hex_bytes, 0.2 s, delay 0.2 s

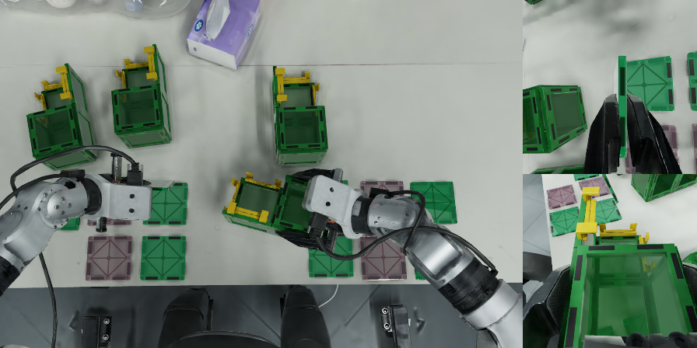R 43 728 130, -81 54 22, 27 1 96, 81. L -179 764 164, 52 81 29, -6 37 -93, 6. Camera 860, 0 97 24, 100 0 0

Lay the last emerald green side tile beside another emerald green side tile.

83FA7A70456081B9793A67478D27309347E8866FFF
